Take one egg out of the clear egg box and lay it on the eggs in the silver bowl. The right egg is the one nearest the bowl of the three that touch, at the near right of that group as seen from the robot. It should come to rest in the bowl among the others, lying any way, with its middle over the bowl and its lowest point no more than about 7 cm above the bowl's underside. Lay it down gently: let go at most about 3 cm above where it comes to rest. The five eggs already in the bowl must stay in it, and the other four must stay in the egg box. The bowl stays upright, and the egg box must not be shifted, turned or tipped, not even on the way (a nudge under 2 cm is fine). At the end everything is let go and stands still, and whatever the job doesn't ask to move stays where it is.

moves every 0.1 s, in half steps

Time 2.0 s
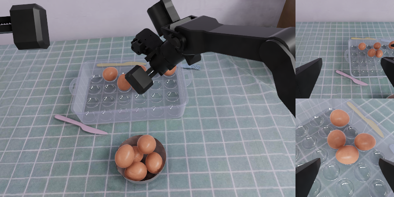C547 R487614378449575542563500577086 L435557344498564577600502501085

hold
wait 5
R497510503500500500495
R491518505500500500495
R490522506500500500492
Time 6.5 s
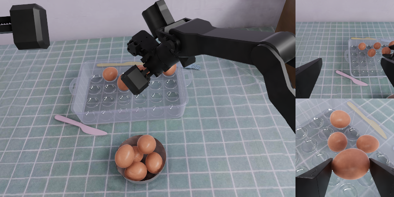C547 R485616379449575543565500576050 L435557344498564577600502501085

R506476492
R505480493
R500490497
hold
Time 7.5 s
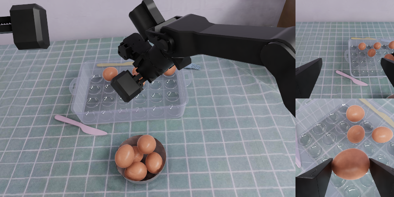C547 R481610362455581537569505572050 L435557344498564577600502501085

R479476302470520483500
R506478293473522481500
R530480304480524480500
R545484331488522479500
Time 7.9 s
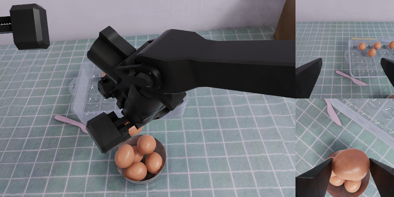C547 R483605322471591529580506560050 L435557344498564577600502501085

R547488373494518484500
R535494423497510490500
R515498471
R503500495
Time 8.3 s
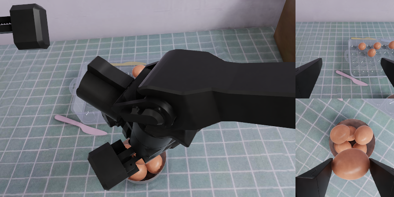C547 R488603309479593529583502555050 L435557344498564577600502501085

hold
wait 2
R501508502
R501522504
R501528504
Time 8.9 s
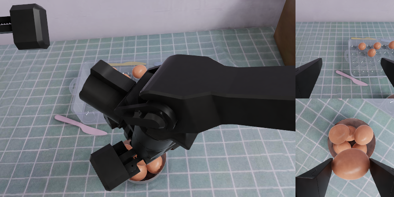C547 R489606309479593529584502555050 L435557344498564577600502501085

R503530503
R501518502
R500516500
R500518500
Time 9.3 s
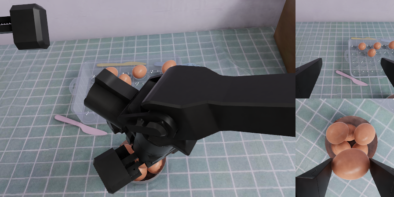C547 R489610310479593529584502555050 L435557344498564577600502501085

R502520499
R501516502
R501518502502502499500
R500518500
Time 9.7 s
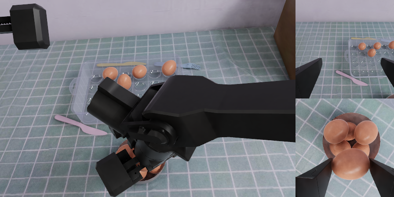C547 R489613310479593530584501555050 L435557344498564577600502501085

R500514500
R500512500
R500512500
R499510498
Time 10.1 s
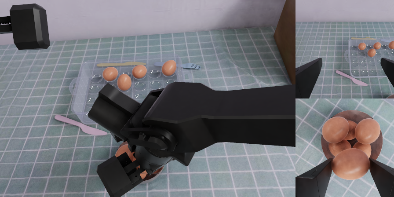C547 R489615310480593530584501555050 L435557344498564577600502501085

R500510500
R500510500
R502510499
R502512499
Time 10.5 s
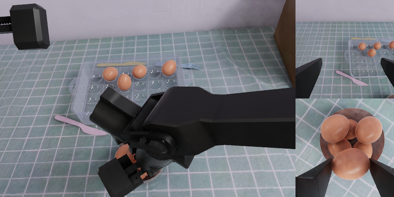C547 R489617310480593530584501555050 L435557344498564577600502501085

R498510501
R501510502
R500510500
R500510500
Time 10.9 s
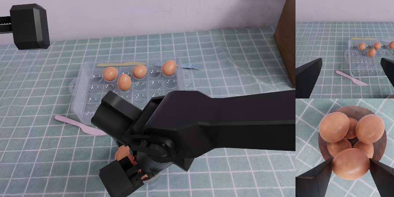C547 R489619310480593530584501555050 L435557344498564577600502501085

R500510500
R500508500
hold
hold
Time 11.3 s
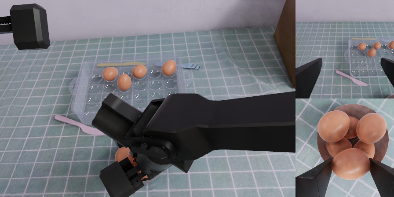C547 R489620310480593530584501555050 L435557344498564577600502501085

hold
hold
R502502499500500500517
R502502499500500500517
R500498500501500502509
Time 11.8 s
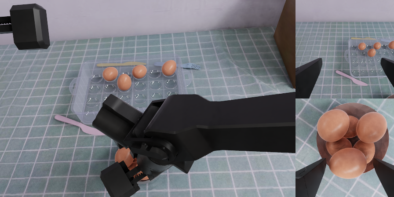C547 R489620310480593530584501555067 L435557344498564577600502501085

hold
hold
hold
hold
R500490497
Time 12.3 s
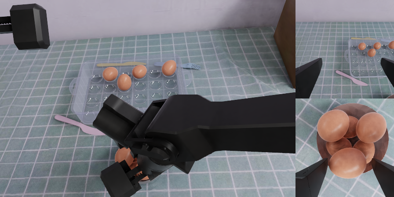C547 R489620309479593530584501555064 L435557344498564577600502501085

R503478497
R502480496
R503480497
R502474496
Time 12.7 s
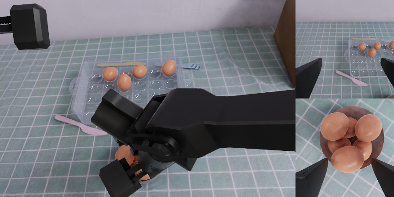C547 R490616309479593530584501555064 L435557344498564577600502501085

R502480499
R502480496500500500521
R503476495500500500521
R502482496500500500509
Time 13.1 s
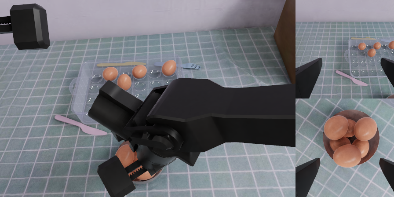C547 R490612308479593530584501555087 L435557344498564577600502501085

R502480499
R505476496
R503482497
R500492500
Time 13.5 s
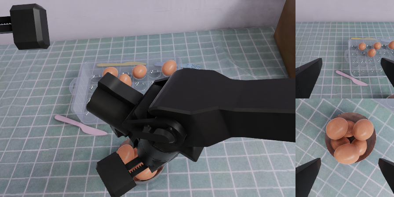C547 R491608307479593530584501555085 L435557344498564577600502501085

hold
hold
hold
hold
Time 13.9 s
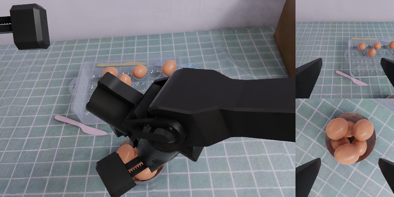C547 R491608308479593530584501555085 L435557344498564577600502501085

hold
hold
hold
hold
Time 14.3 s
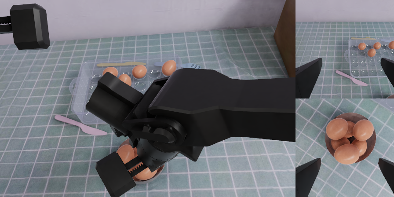C547 R491608308479593530584501555085 L435557344498564577600502501085

hold
hold
hold
hold
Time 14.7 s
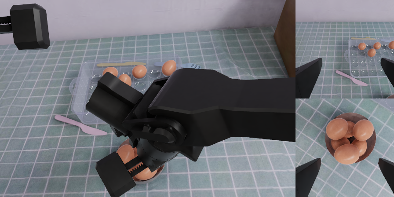C547 R491608308479593530584501555085 L435557344498564577600502501085

done
